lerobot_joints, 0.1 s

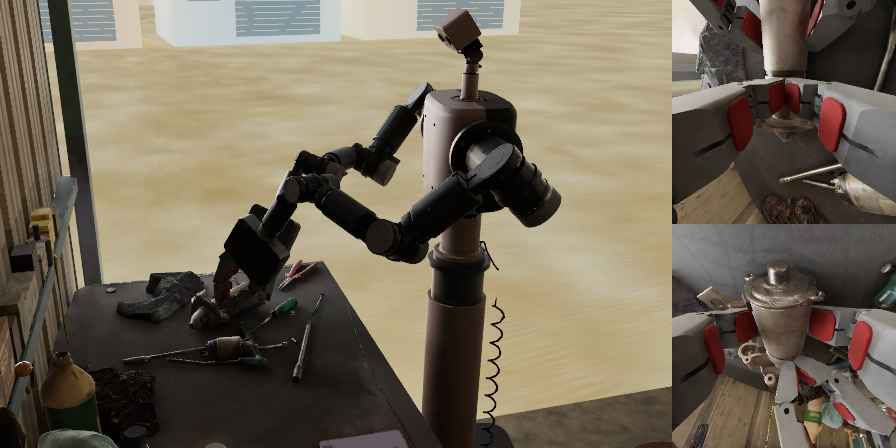R joints -48 116 -148 51 8 -65 10, 592 0 23, 45 31 -84, -75 64 -16, 36. L joints -135 -104 142 -64 -19 69 73, 617 58 57, 44 -37 -82, -62 53 -58, 11. Torso joints 79. Base. Camera 464 1688 856, -8 -94 -34, -100 8 0
{"right_j1.pos": -48.2, "right_j2.pos": 116.5, "right_j3.pos": -147.9, "right_j4.pos": 50.9, "right_j5.pos": 7.5, "right_j6.pos": -64.5, "right_j7.pos": 10.1, "right_grip.pos": 34, "left_j1.pos": -134.7, "left_j2.pos": -104.3, "left_j3.pos": 141.6, "left_j4.pos": -64.3, "left_j5.pos": -18.5, "left_j6.pos": 68.6, "left_j7.pos": 73.4, "left_grip.pos": 10, "t1.pos": 79.3, "forward.pos": 0.0, "left.pos": 0.0, "turn_left.pos": 0.0}

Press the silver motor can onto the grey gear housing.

{"right_j1.pos": -48.5, "right_j2.pos": 116.2, "right_j3.pos": -148.1, "right_j4.pos": 51.8, "right_j5.pos": 7.4, "right_j6.pos": -64.9, "right_j7.pos": 10.4, "right_grip.pos": 2, "left_j1.pos": -134.8, "left_j2.pos": -104.3, "left_j3.pos": 141.7, "left_j4.pos": -64.7, "left_j5.pos": -18.4, "left_j6.pos": 69.6, "left_j7.pos": 73.2, "left_grip.pos": 10, "t1.pos": 79.3, "forward.pos": 0.0, "left.pos": 0.0, "turn_left.pos": 0.0}
